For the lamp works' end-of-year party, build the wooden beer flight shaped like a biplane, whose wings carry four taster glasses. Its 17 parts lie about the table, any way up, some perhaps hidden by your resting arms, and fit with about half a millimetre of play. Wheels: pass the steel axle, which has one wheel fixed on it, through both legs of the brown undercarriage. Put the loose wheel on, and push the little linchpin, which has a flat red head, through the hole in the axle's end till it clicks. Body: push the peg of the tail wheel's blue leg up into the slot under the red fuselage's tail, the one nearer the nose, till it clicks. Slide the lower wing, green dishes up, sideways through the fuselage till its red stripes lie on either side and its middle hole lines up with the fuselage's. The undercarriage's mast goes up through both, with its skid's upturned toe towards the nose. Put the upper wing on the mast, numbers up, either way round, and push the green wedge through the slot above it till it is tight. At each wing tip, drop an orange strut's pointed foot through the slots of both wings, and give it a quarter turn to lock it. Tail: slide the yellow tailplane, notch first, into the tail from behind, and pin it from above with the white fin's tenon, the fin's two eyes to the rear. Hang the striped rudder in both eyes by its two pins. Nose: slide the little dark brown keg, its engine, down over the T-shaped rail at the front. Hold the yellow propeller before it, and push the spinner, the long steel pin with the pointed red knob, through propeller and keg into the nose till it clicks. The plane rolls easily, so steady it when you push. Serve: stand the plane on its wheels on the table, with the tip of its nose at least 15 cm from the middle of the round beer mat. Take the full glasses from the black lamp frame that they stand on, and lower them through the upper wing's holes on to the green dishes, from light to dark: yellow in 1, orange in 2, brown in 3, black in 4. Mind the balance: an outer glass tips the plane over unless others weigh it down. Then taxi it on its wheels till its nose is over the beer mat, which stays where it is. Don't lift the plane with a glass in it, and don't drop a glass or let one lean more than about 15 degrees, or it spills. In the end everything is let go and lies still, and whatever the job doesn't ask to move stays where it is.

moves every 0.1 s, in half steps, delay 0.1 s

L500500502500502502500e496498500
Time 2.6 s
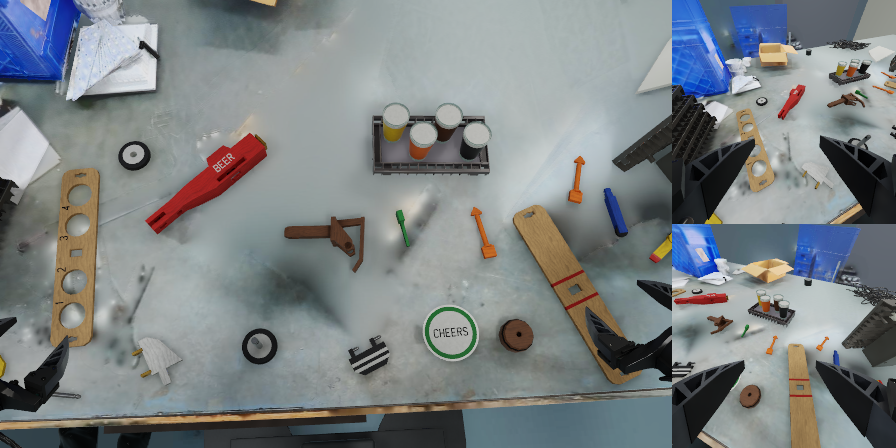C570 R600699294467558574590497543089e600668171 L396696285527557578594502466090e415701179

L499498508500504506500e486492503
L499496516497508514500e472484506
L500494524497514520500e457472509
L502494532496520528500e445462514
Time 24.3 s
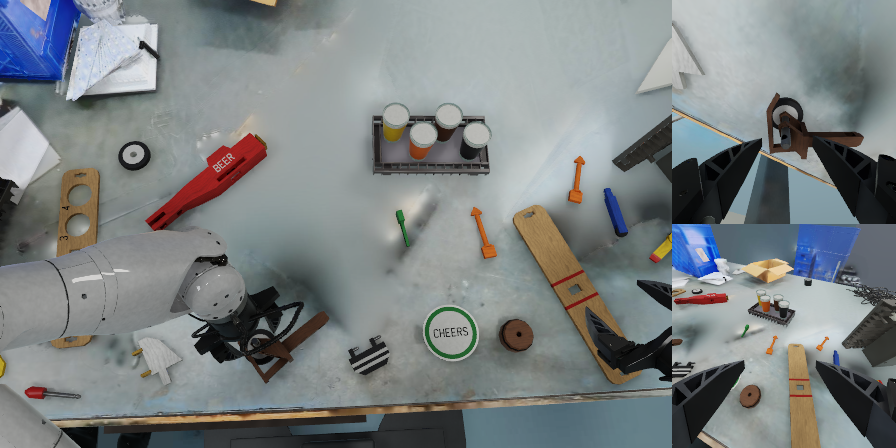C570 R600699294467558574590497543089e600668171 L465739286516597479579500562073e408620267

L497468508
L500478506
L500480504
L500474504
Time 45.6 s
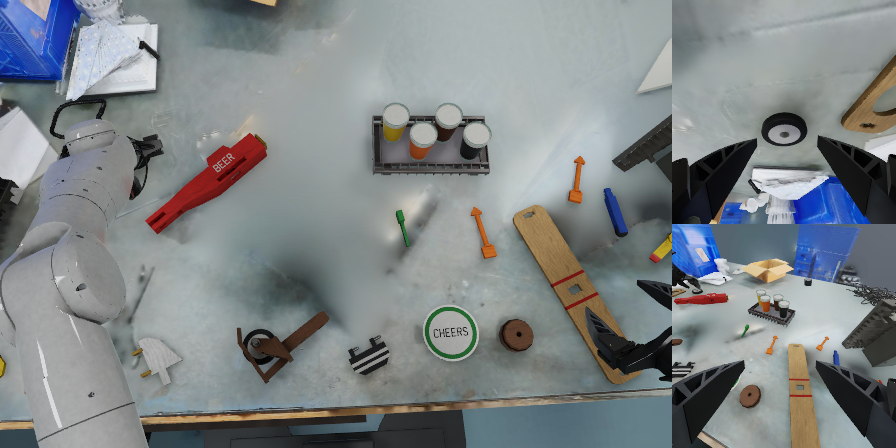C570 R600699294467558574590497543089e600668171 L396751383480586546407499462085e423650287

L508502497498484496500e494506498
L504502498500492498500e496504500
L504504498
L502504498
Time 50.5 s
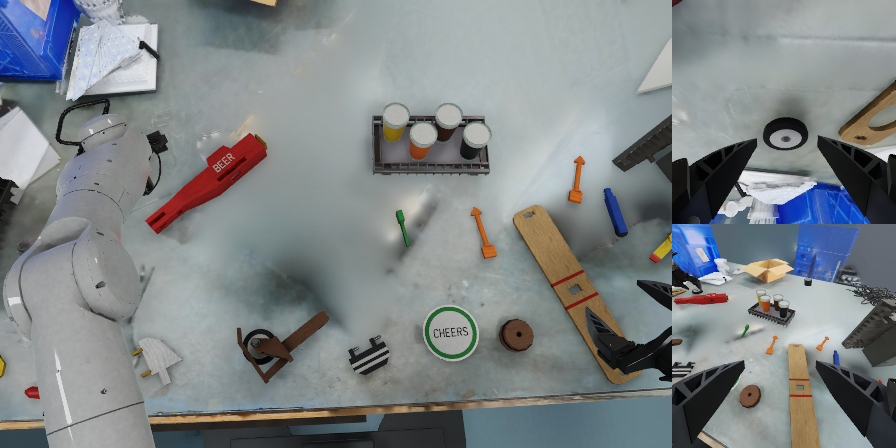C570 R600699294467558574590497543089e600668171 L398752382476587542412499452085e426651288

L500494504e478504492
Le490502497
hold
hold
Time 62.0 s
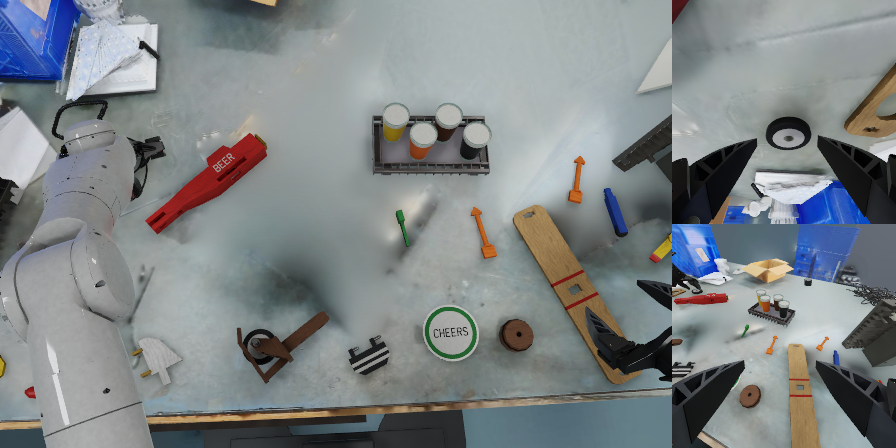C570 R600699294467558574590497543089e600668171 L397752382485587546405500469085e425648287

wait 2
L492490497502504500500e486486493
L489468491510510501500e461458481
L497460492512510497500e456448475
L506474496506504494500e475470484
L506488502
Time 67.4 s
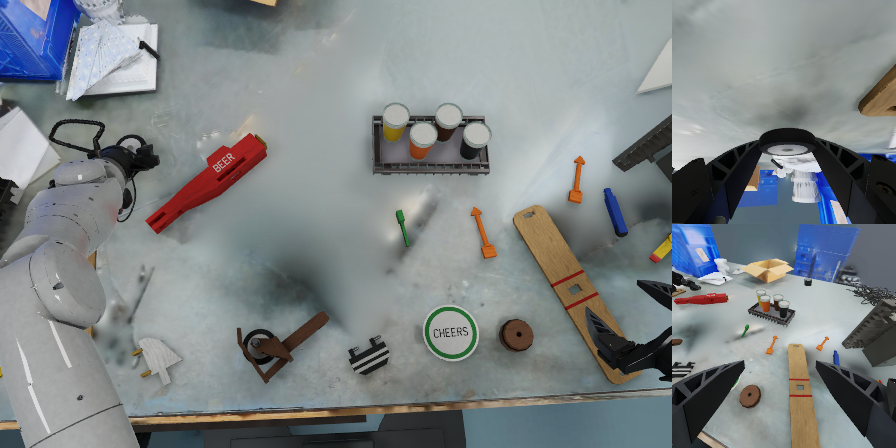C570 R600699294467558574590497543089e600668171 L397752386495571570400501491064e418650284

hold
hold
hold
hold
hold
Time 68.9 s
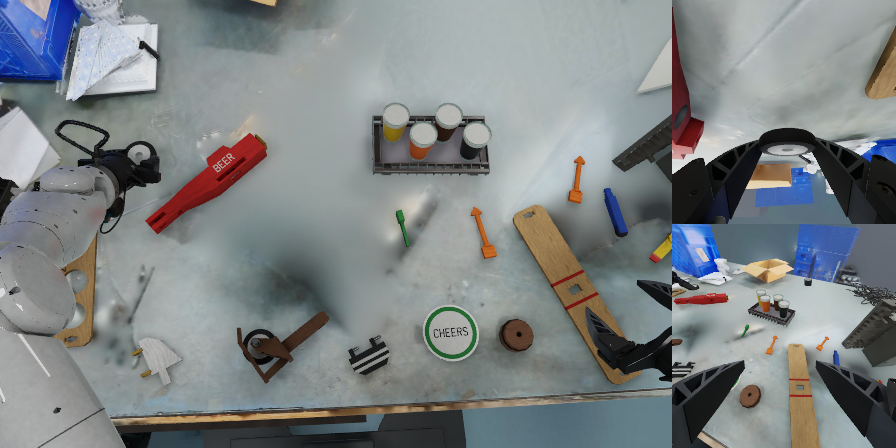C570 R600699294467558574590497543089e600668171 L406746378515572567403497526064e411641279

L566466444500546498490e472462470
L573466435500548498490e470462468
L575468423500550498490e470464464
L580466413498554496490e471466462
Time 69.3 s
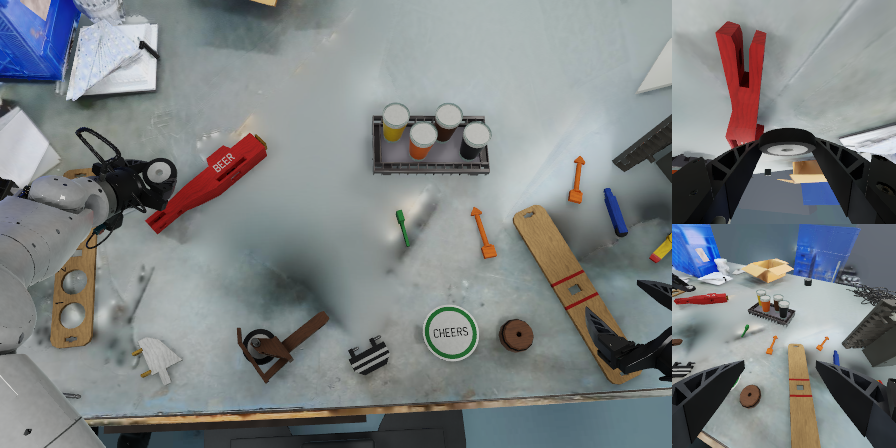C570 R600699294467558574590497543089e600668171 L421741363539573556419497559064e406634273

L579466405498554494490e473470462
L575464403500554494490e473472460
L569468395500554496490e475476460
L563468396500552498490e475478460
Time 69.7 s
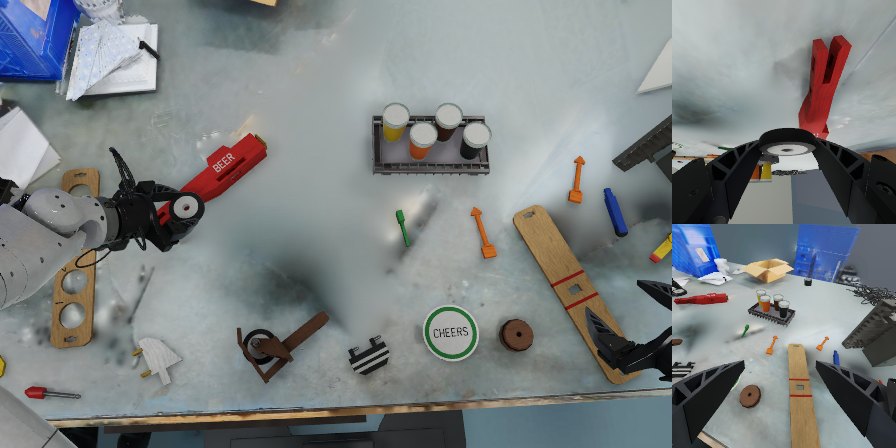C570 R600699294467558574590497543089e600668171 L437736341559573534450500586064e400629265

L555470398500550498490e479482462
L547470407502546496490e480486467
L536476414502542498490e482490469
L527482426502536500490e486492473
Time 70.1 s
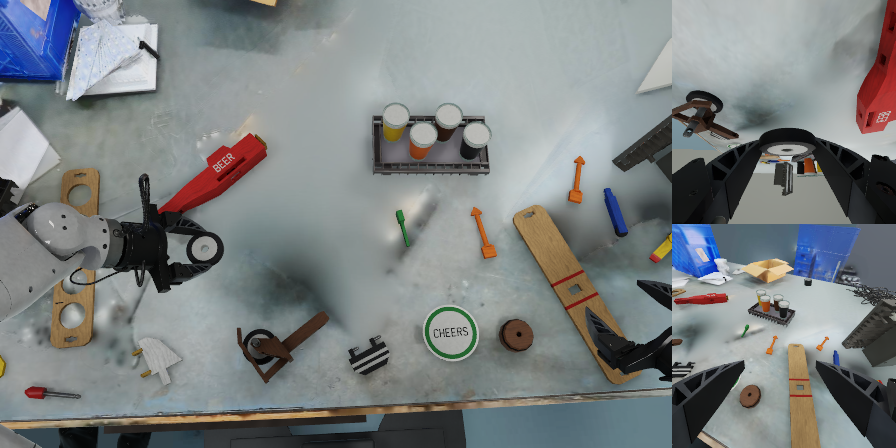C570 R600699294467558574590497543089e600668171 L446731320568573512482501598064e396626259

L522484441502530498490e489494479
L515488459502522498490e493496485
L508492478502512500490e495498490
L505494492e498498494
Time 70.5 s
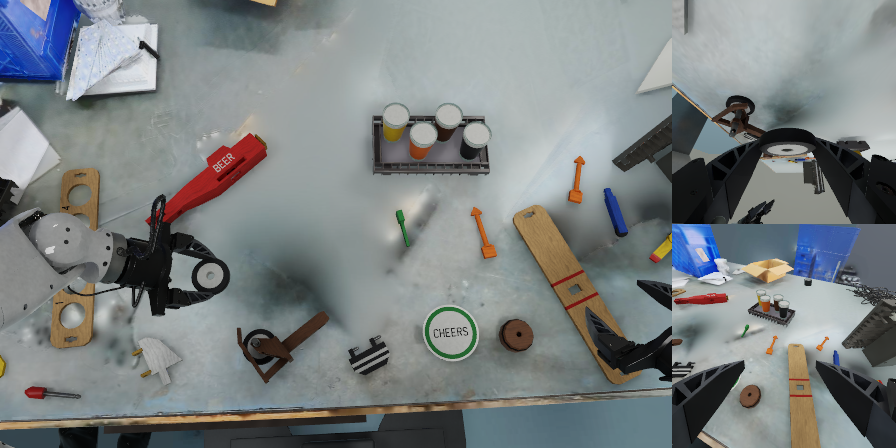C570 R600699294467558574590497543089e600668171 L449730311569573502498500600064e395625255

L502496498
hold
hold
hold
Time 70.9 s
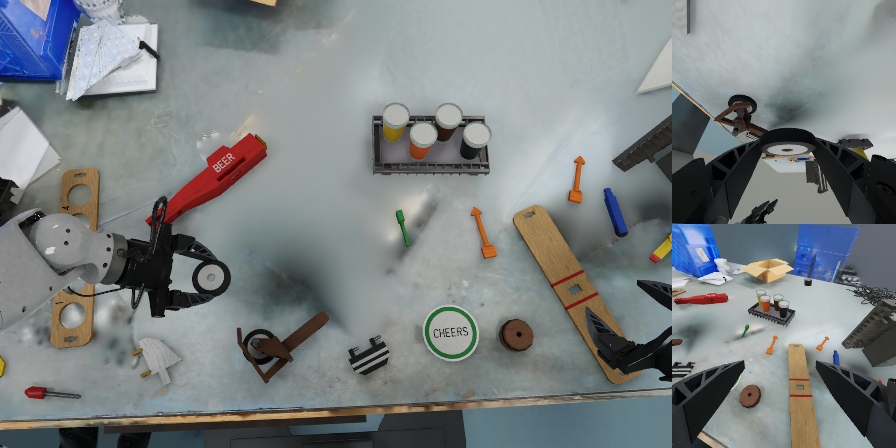C570 R600699294467558574590497543089e600668171 L449729311569573502499499600064e395625256

L513504485500508500490e504502506
L544514449498532502490e511504519
L574524409498558502490e518510535
L582528385498570500490e523514542
L568524388498566498490e523514540
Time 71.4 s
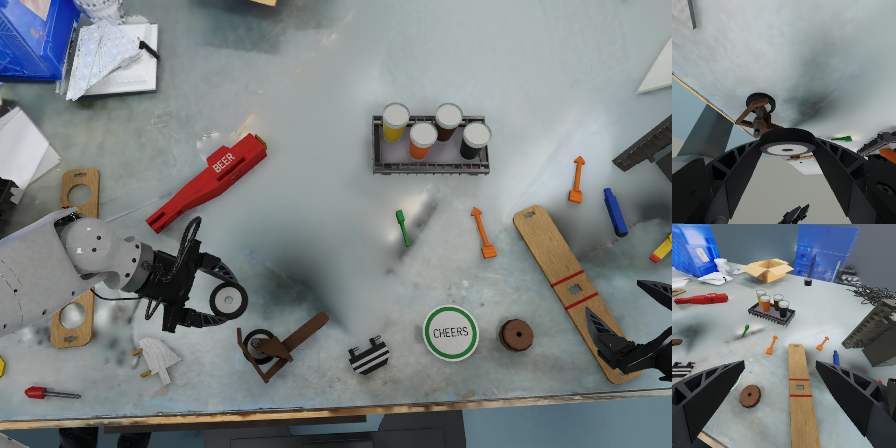C570 R600699294467558574590497543089e600668171 L460733295564574478533500594064e397626259

L543514423498544498490e516510527
L520506467498518500490e509506513
L507502492
hold
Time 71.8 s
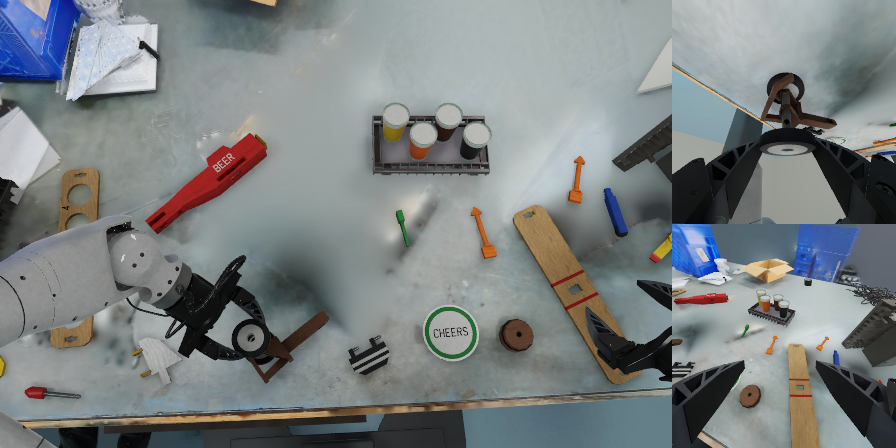C570 R600699294467558574590497543089e600668171 L466735286559573466550500586064e399627263

hold
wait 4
L500504500
L500508500498500498490
L502508500
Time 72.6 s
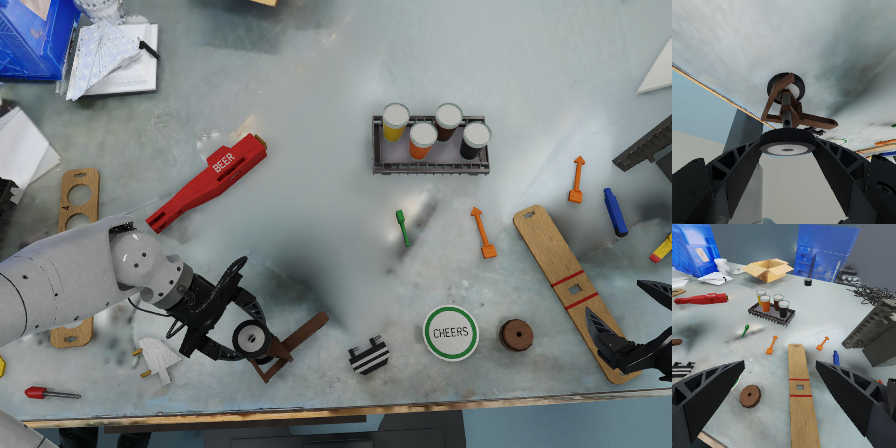C570 R600699294467558574590497543089e600668171 L466736286559573465551500586064e399628264

L502506498
L504504498
L502506500
L502504500498500498490
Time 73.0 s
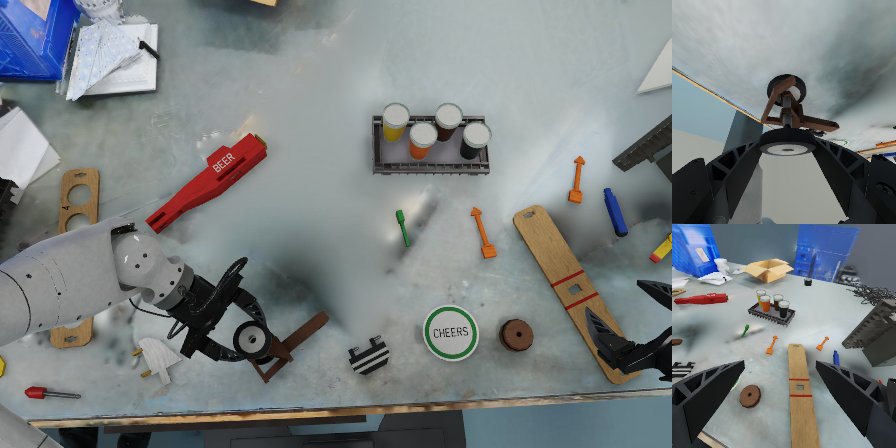C570 R600699294467558574590497543089e600668171 L466737285559572465551501586064e400629265

L502504500
L502504500
hold
L502504500
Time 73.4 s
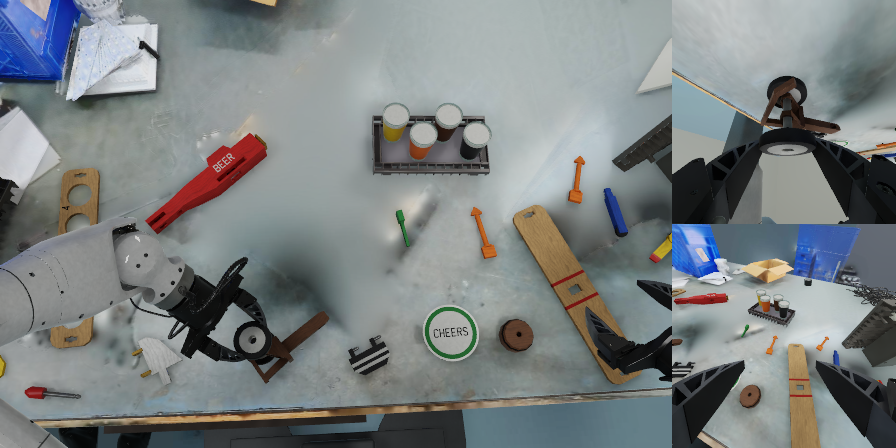C570 R600699294467558574590497543089e600668171 L466738285560572464551501586064e400630266

L502504500
L500504500
L500504500
L500506500
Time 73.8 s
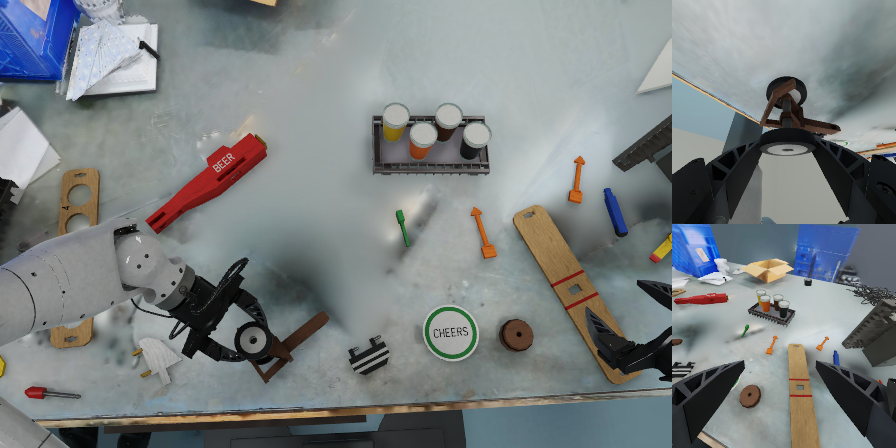C570 R600699294467558574590497543089e600668171 L466739285560572464551501586064e400630266

L500504500
L500504500
L500504500
L500504500
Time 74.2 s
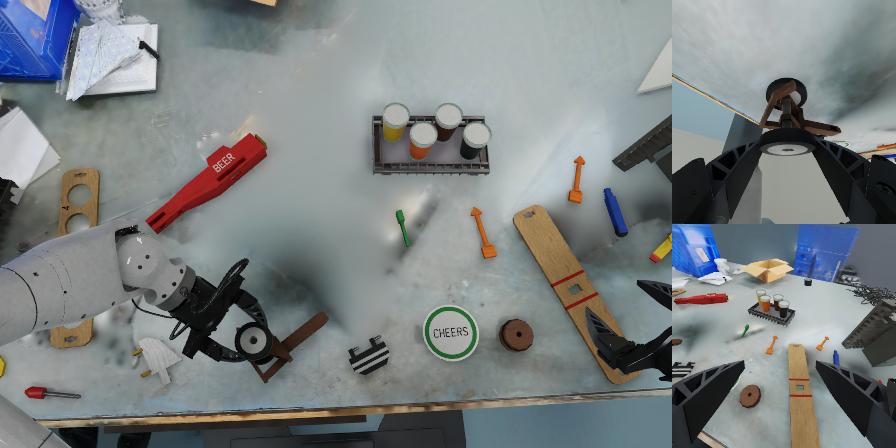C570 R600699294467558574590497543089e600668171 L466740285560572464550501586064e400631266

hold
hold
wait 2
L502504500
L500508500
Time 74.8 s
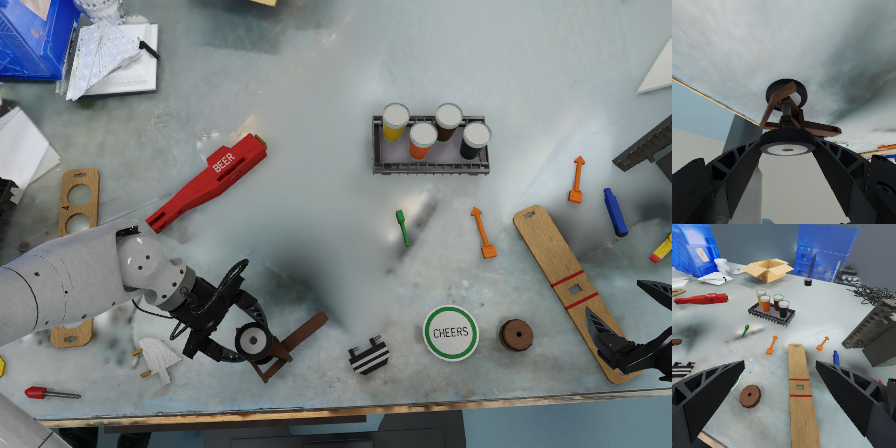C570 R600699294467558574590497543089e600668171 L466740285560572464551501586064e400631267

L500508500
L500508500
L502506500
L502506500
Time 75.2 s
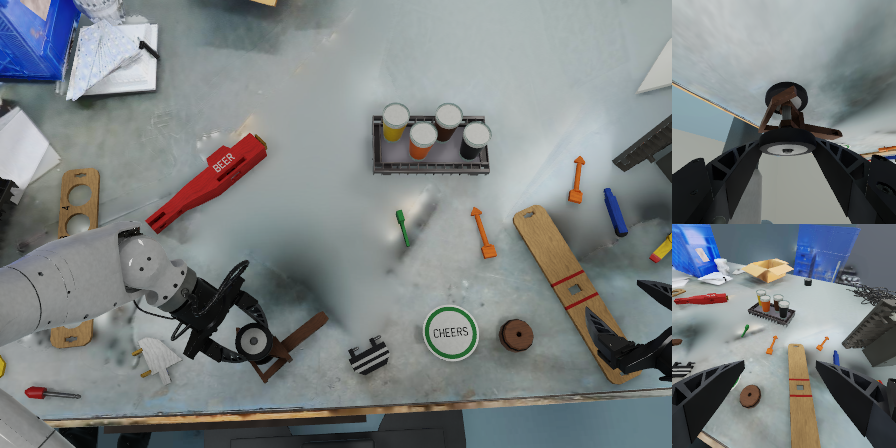C570 R600699294467558574590497543089e600668171 L466742285560572464551501586064e400632267

L500506500
L500506500
L500504500
L502504500
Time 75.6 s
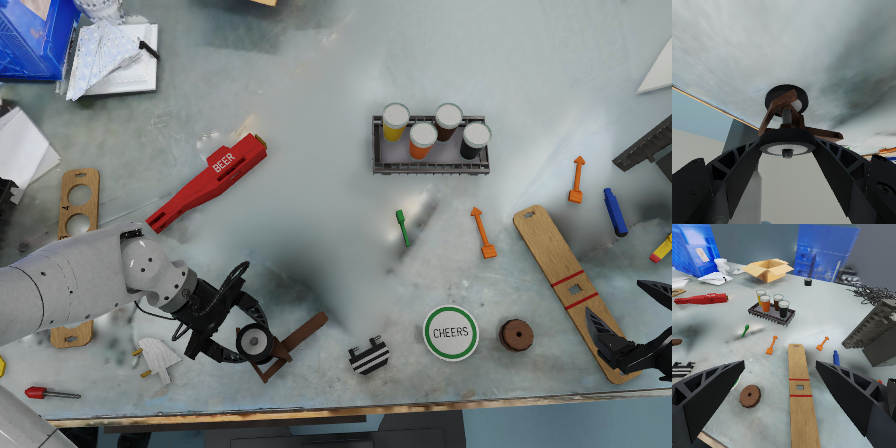C570 R600699294467558574590497543089e600668171 L466743285560572464551501586064e401633268

L502506500
L500506500
hold
L500502500
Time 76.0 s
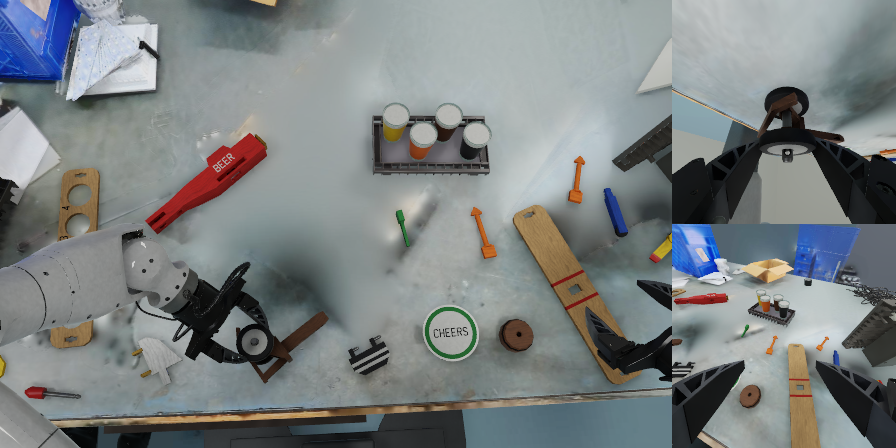C570 R600699294467558574590497543089e600668171 L466744285560572464551501586064e401634268

L502504500
hold
L500504500
L500504500
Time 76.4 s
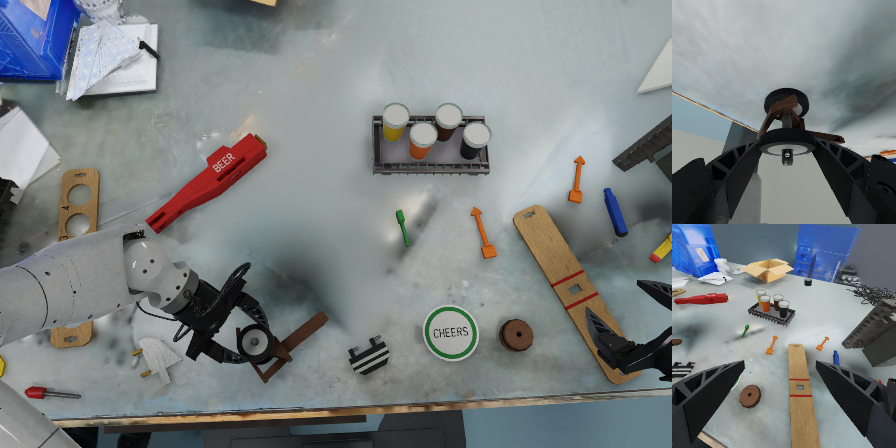C570 R600699294467558574590497543089e600668171 L466745285560572464551501586064e401634269

hold
hold
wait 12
R502500500e502496500
R510498503498504502500e504488502
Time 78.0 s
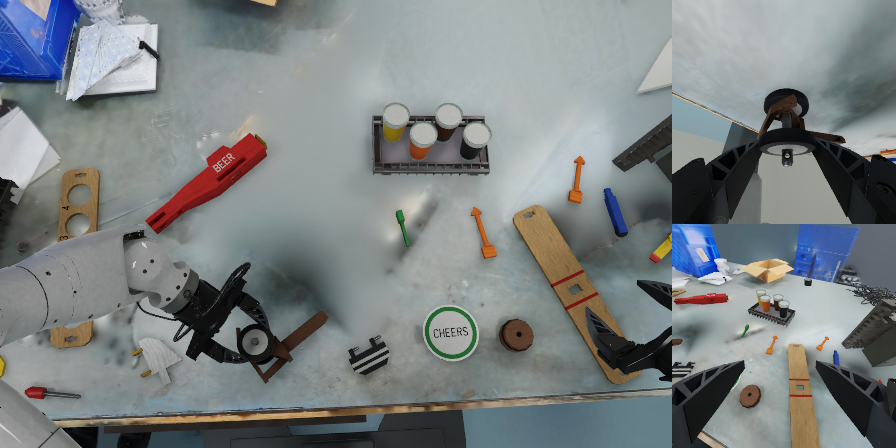C570 R600699294466558574590497543089e600667171 L466745285560571464551501586064e401634269

R522498508498508502500e510476505
R533496512496512502500e516464507
R543496515494514504500e519452511
R551498518494518504500e523444516
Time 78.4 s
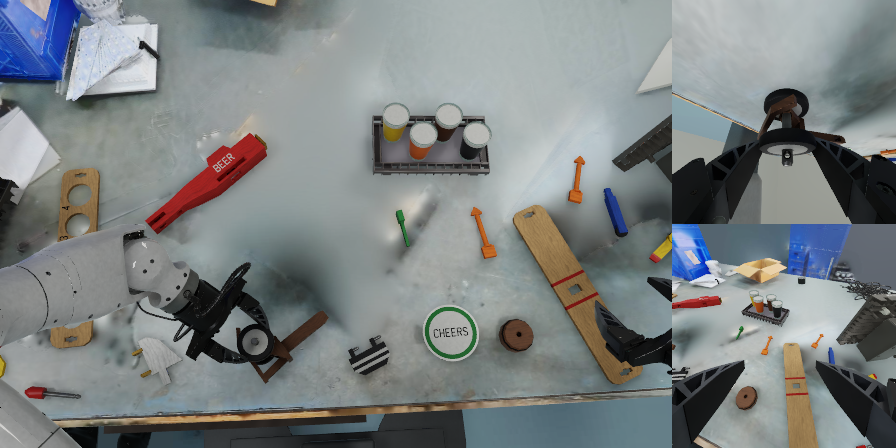C570 R606698296471559575593501536089e603660173 L466745285560571464551501586064e401634269

R559500522494522504500e525438522
R564502527492524505500e526432530
R570506533490528505500e529430540
R574512535488530505500e531432548
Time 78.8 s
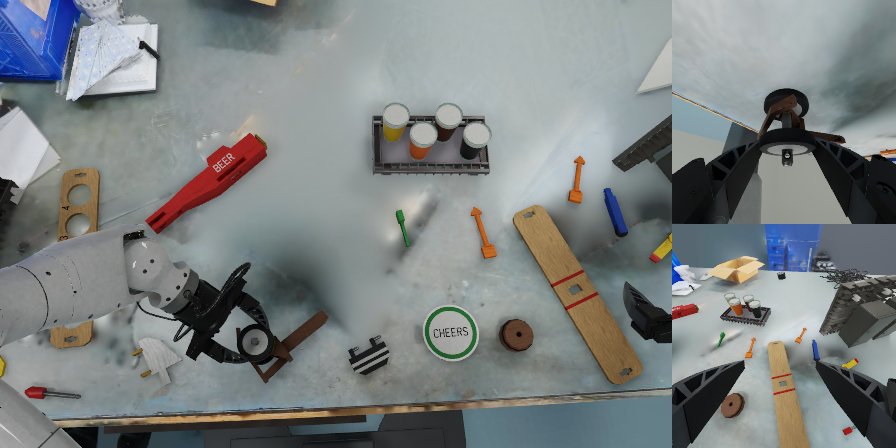C570 R619699302482562576598507517089e608648179 L466745285560571464551501586064e401634269

R574518535485532507500e530436556
R576526533485534507500e528440564
R574538531483536507500e527448570
R572550525479538507500e525458574
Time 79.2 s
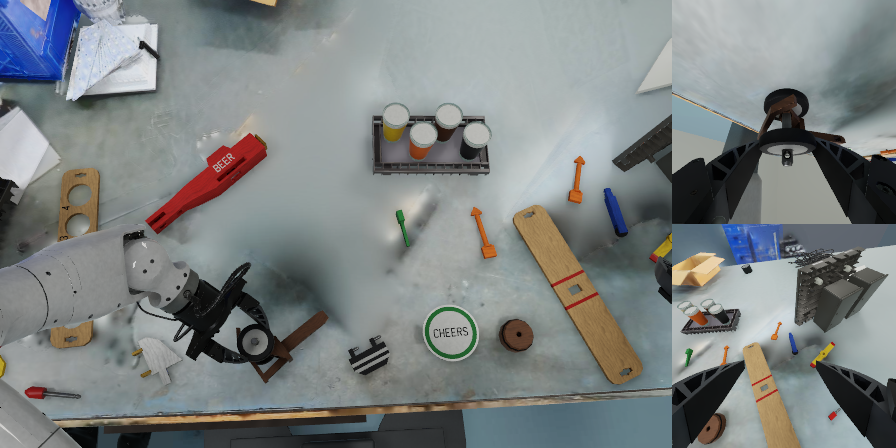C570 R635704308498569572599514490089e613636191 L466745285560571464551501586064e401634269

R567560519479538507500e525468578
R561570510477540506500e523478578
R556580498475540508500e521488576
R549586487475540510500e519496573
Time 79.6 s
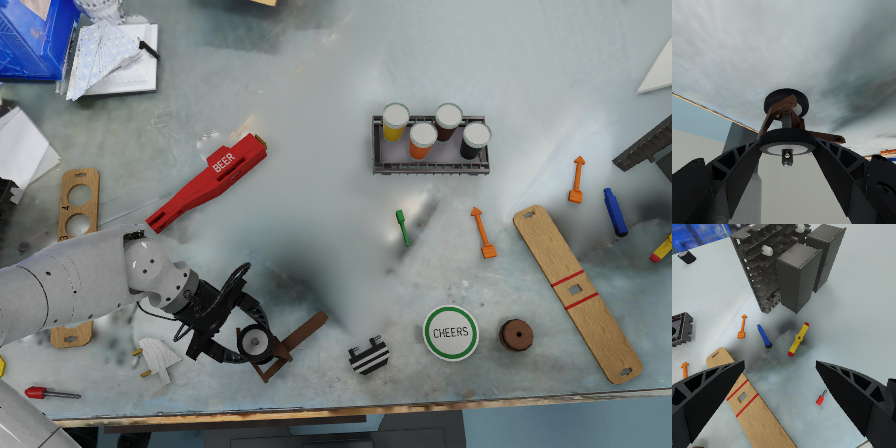C570 R648718310513580558590515459089e618631206 L466745285560571464551501586064e401634269

R542590473473540508500e515504567
R533590464473538508500e514512561
R525586458473536508500e512516553
R519578451475532508500e509518545
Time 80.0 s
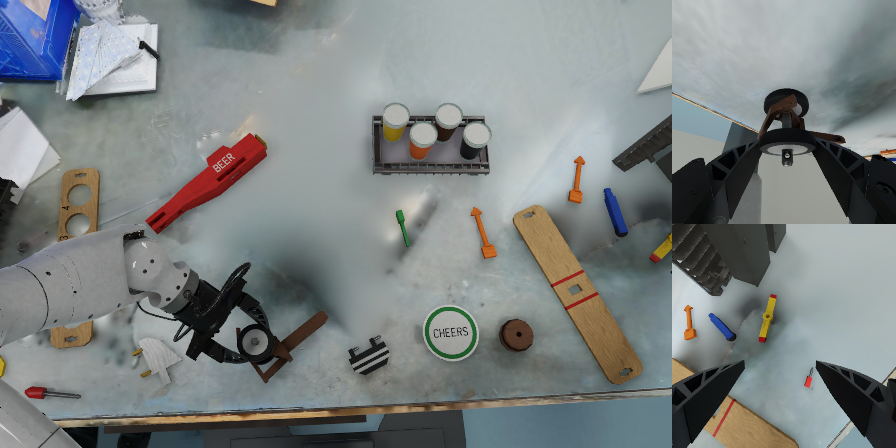C570 R656736303521591536573510432089e621632218 L466745285560571464551501586064e401634269

R513570451477528506500e507520537
R509560451480524505500e506520530
R503548458484520505500e504516524
R502534468488516505500e503512516
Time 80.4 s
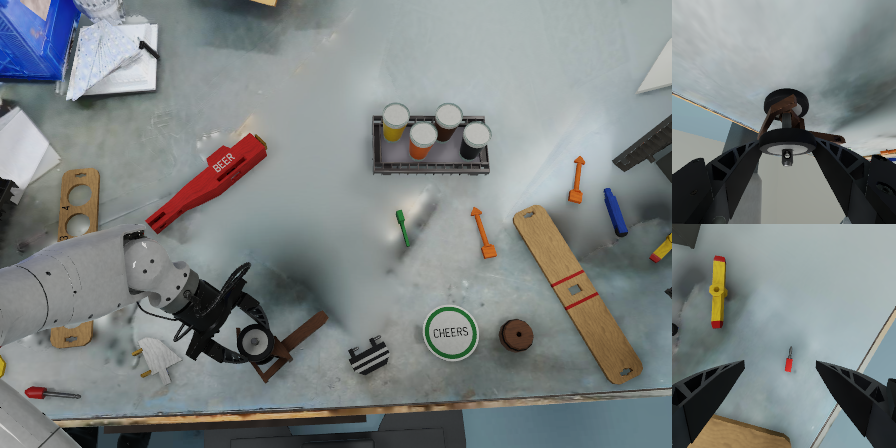C570 R657748293522596518559502419089e622635225 L466745285560571464551501586064e401634269

R503520482492508501500e503510510
R502508494e502504504
hold
hold
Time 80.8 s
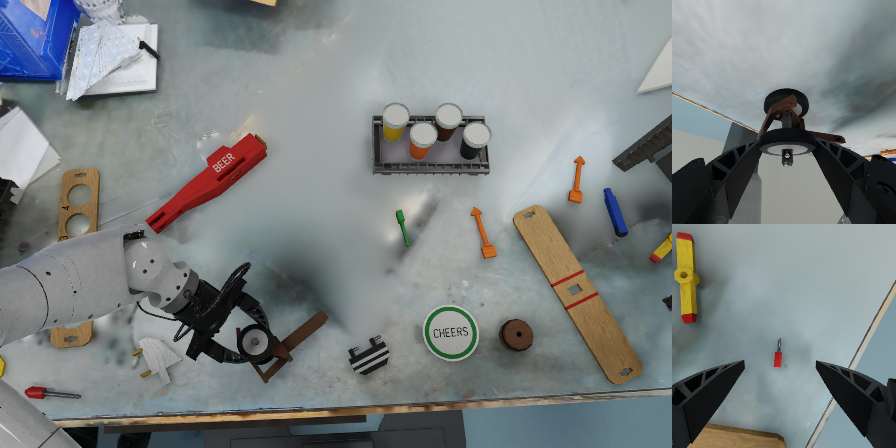C570 R658751291522597514556500417089e622637226 L466745285560571464551501586064e401634269

hold
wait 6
R500510504500510500460
R501518508500516500460
R497514508502510502460
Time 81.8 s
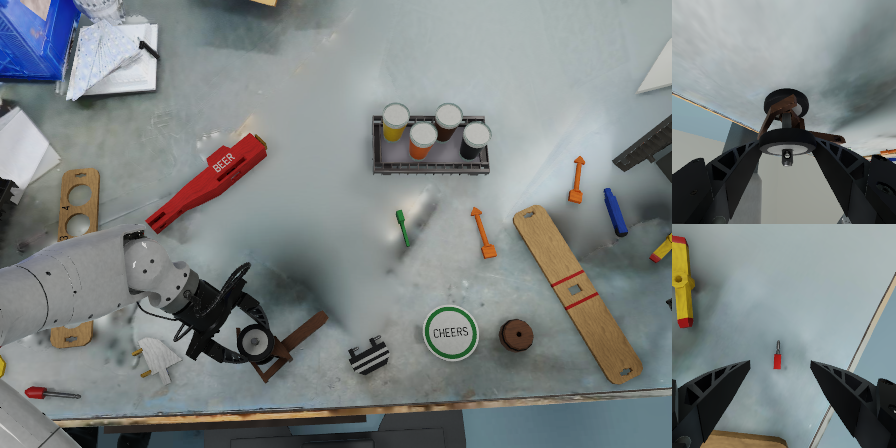C570 R658753291523597513551499414056e623638227 L466745285560571464551501586064e401634269

R500512504502504502476
R504516502500500500488
R504520502
R504518502
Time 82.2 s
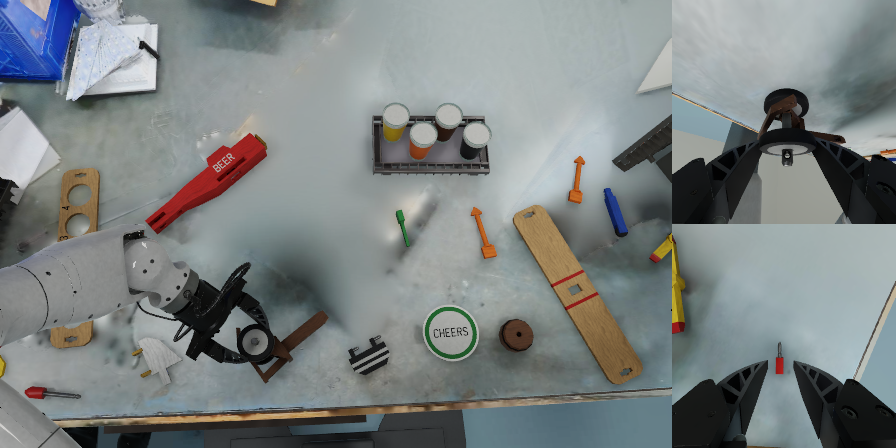C570 R658756292523597513550500413033e623641228 L466745285560571464551501586064e401634269

R502510502
R500506502
R500504502
R500504502
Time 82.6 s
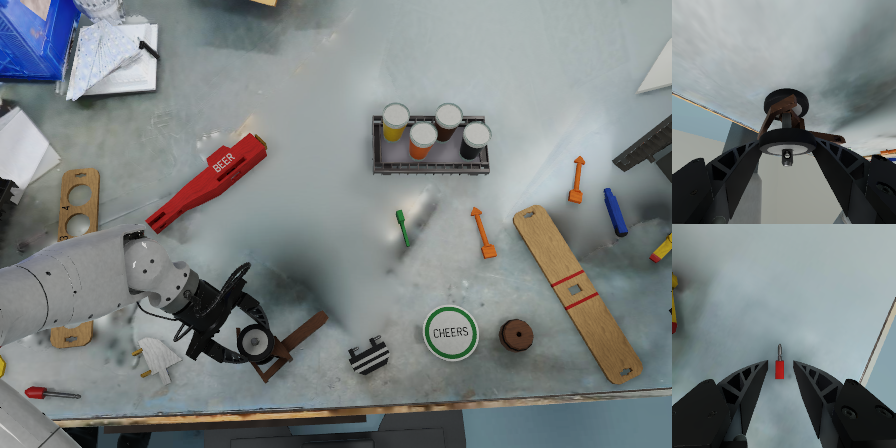C570 R659757292522597513550500413033e624643228 L466745285560571464551501586064e401634269

R502504502
hold
hold
R498500500500500500468
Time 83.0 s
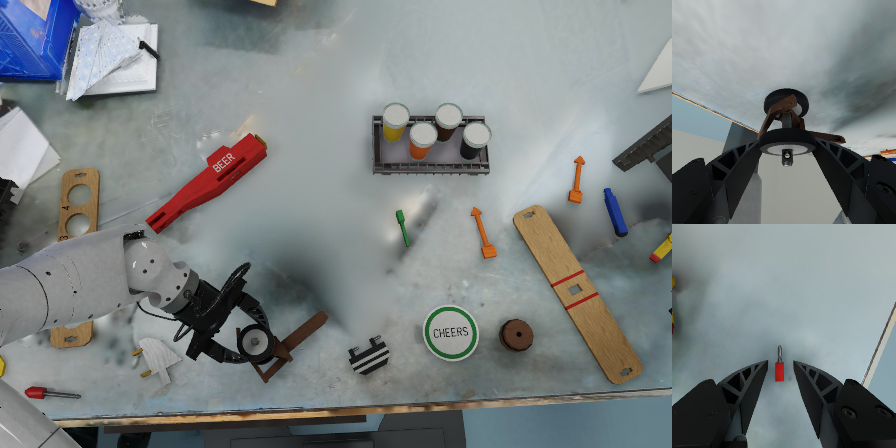C570 R659758292523597513549500413033e624644228 L466745285560571464551501586064e401634269

R498500500500500500468
R498500500500500500482
R498500500500500500492
R498500500500500500492
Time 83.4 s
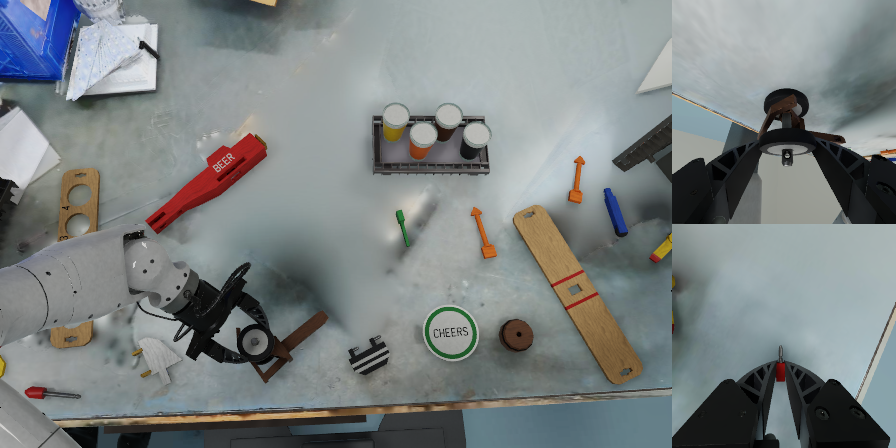C570 R659758292523597513549500413009e624644228 L466745285560571464551501586064e401634269

R498502500500500500492
R500492500
R500484500
R502478500
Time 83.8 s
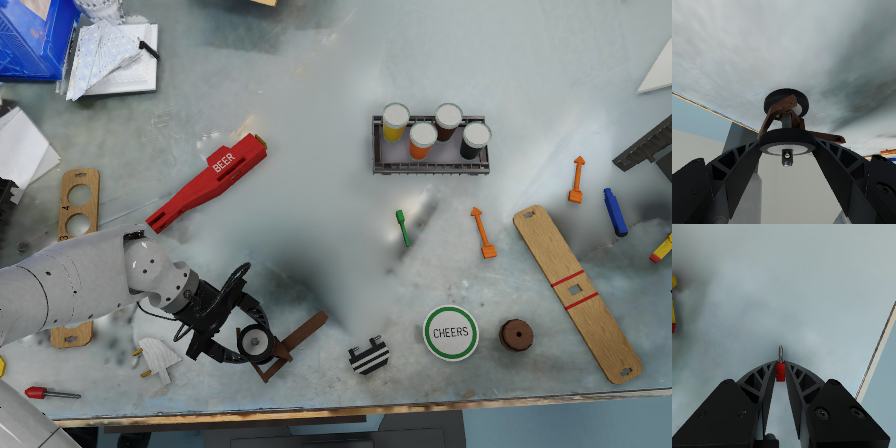C570 R659757292523597512549500413009e624643228 L466745285560571464551501586064e401634269

R502476502
R502476502
R500478504
R500486504
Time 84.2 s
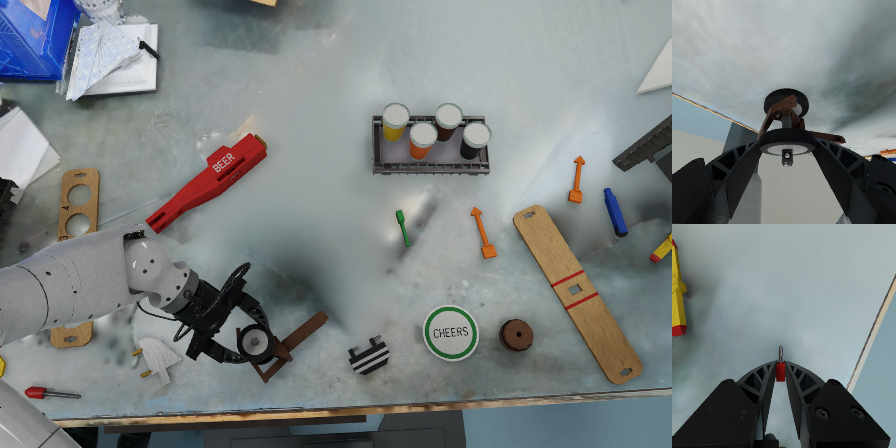C570 R659753292523597512549500413010e623640227 L466745285560571464551501586064e401634269

R500492504
hold
hold
R495494508502496500492e500496500
R482486523504490500491e498488502
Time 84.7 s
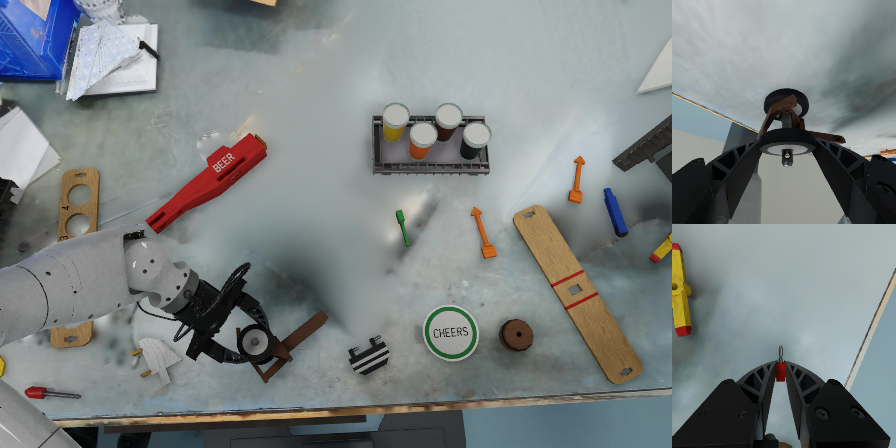C570 R658752293523597513550500413010e623638228 L466745285560571464551501586064e401634269

R461474545508480501491e493478508
R435462566512470501491e491468511
R408454580514462501492e487460517
R376450588514452501491e482454525
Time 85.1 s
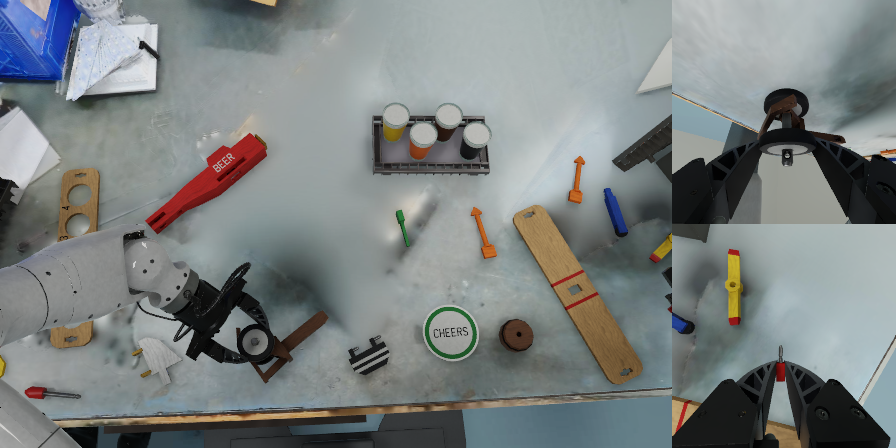C570 R646745305518595525566507425010e621633230 L466745285560571464551501586064e401634269

R340452585514442503491e478450535
R305460573512436507491e473450544
R274470549507430511491e468452552
R250482517505424514491e464458560
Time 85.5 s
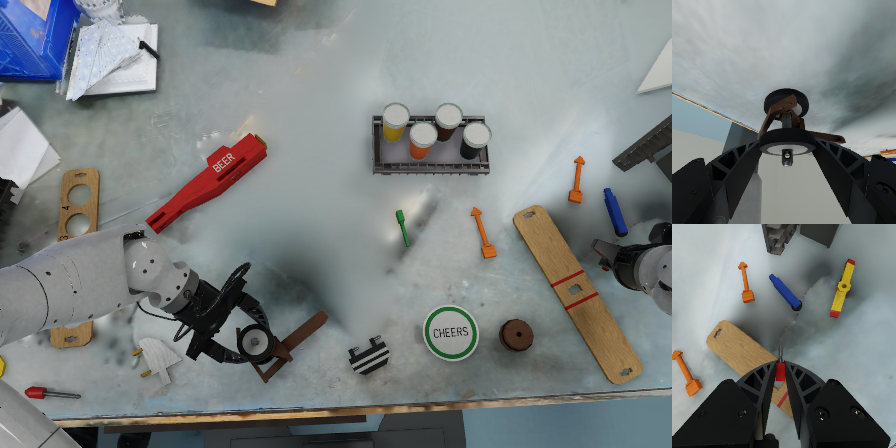C570 R607736320499593537591516462010e616624238 L466745285560571464551501586064e401634269

R237492478501422518491e461464565
R240500436493422520491e459474567
R254502401490424521491e459484567
R282502377488430523491e462490563
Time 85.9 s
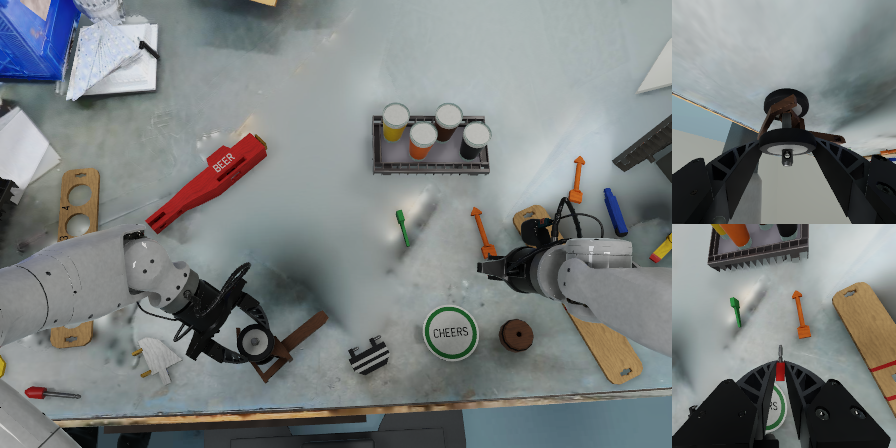C570 R555735310467591526594530515010e608618251 L466745285560571464551501586064e401634269

R317498365484438523491e464496558
R360494374487450519491e471500548
R403492399489462515491e478502535
R444494434493476510491e487502521
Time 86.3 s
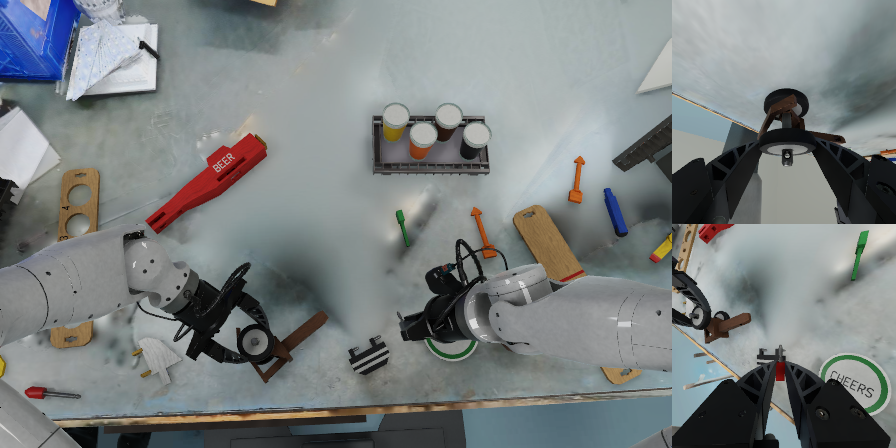C570 R524734285449586502578545543010e603617260 L466745285560571464551501586064e401634269

R480498475498492504491e495502508
R496500494
hold
hold
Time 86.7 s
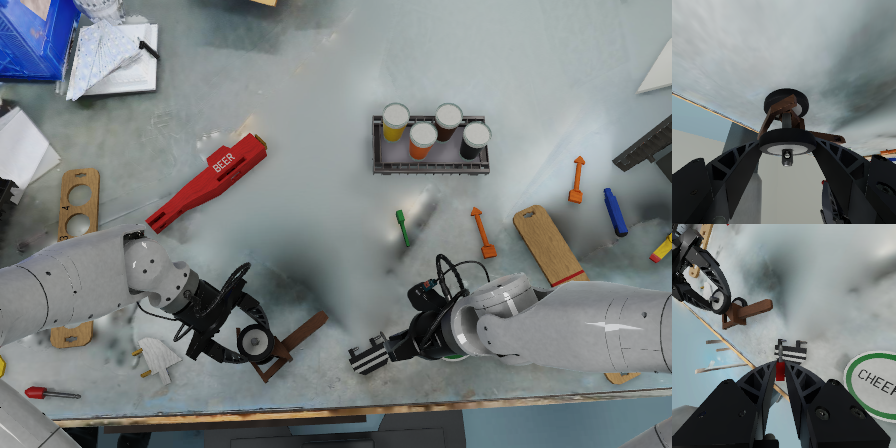C570 R522734282448585499576547546010e600617263 L466745285560571464551501586064e401634269

hold
R500504504500498496491e493498508
R503512514505492486491e476494522
R500522528512484477491e455492541
R490528535516478469491e436496560
R467528536518472467491e417502572
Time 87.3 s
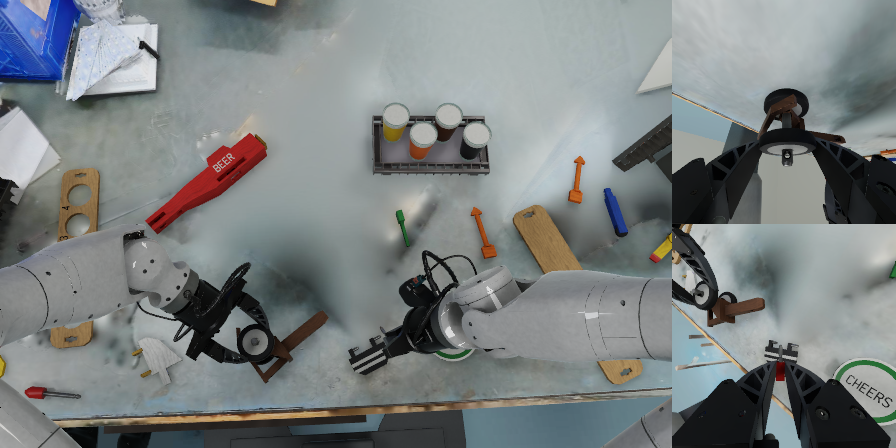C570 R522738287462592501577531555010e592617270 L466745285560571464551501586064e401634269

R436524530520464469491e400514577
R405522517522460475491e390528579
R376516495519460483491e387540570
R360508470517462491491e388548558
